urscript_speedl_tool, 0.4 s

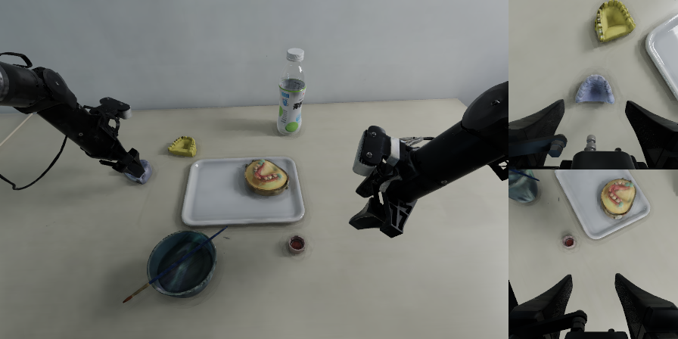R 177 363 272, -41 89 18, 41 0 91, 67. L -306 406 433, 17 95 25, 83 0 -55, 97. Camera 464, -1 71 71, 100 2 0

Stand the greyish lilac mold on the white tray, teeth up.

speedl(in_tool([0.000, 0.000, 0.000, 0.00, 0.00, 0.00]), a=5) # right
rq_move(87) # right
speedl(in_tool([0.001, -0.002, 0.066, 0.01, 0.01, 0.00]), a=5) # left
rq_move(19) # left
